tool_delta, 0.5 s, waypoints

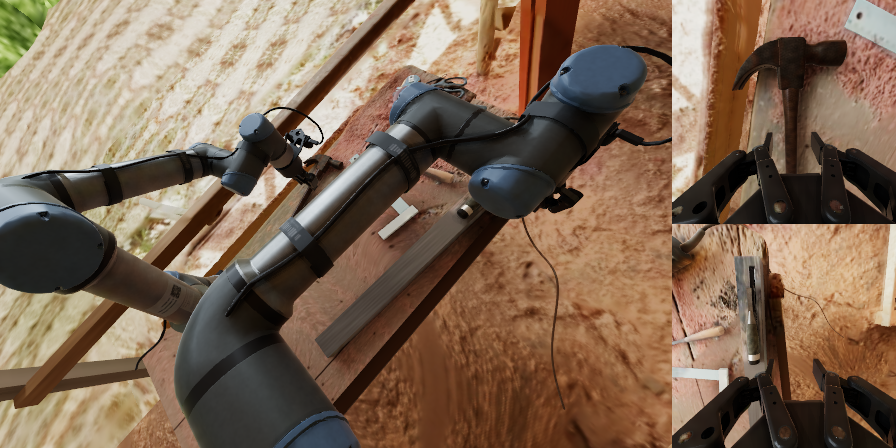R 180 617 243, 0 100 0, 65 0 -76, 53. L -374 780 450, 0 100 0, 85 0 -52, 52. Camera 818, -31 89 34, 94 33 0

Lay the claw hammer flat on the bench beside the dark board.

R500500501500500500499 L500500518500500500496
